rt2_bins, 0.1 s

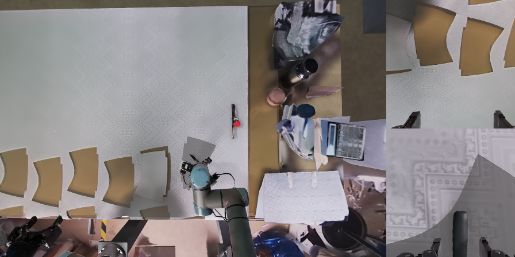R 508 -152 32, 0 0 -100, -69 72 0, 50. L 379 389 424, 48 0 -88, -2 100 -1, 88. Camera 672 -148 1150, 3 3 -100, 0 -100 -3

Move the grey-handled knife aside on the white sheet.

0 128 128 127 128 128 128 108 128 128 128 128 128 128 0
